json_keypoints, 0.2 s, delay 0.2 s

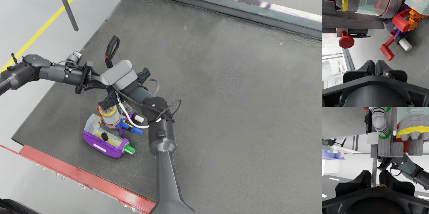R 458 75 223, 46 82 -35, -88 46 -7, 13. L 500 152 107, 38 -78 -49, -22 44 -87, 0. Camera 131 -195 760, 46 17 -87, 35 -94 0
{"right": {"points": [403.1, -23.6, 264.2, 472.7, 67.0, 223.9, 443.3, 82.4, 221.6]}, "left": {"points": [454.0, 246.2, 166.6, 497.7, 156.8, 98.7, 502.0, 148.0, 116.1]}}

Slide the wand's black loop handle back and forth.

{"right": {"points": [413.6, -24.2, 263.8, 494.0, 60.3, 222.8, 441.5, 88.8, 222.0]}, "left": {"points": [453.9, 246.0, 166.6, 497.5, 156.7, 98.8, 501.8, 147.8, 116.2]}}
